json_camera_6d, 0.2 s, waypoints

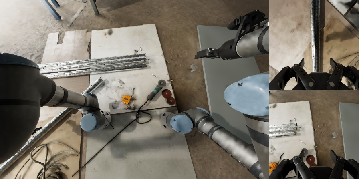R 378 -179 414, 2 -19 98, 100 1 -2, 88. L -738 266 577, 1 28 96, 73 66 -20, 88. Camera 782, -1 -27 -96
{"right": {"position": [0.378, -0.179, 0.414], "rotation": [0.009, -0.981, -0.193, 1.000, 0.014, -0.022], "gripper": 0.088}, "left": {"position": [-0.738, 0.266, 0.577], "rotation": [0.686, -0.701, 0.193, 0.727, 0.657, -0.198], "gripper": 0.088}}

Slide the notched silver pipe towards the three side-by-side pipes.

{"done": true}
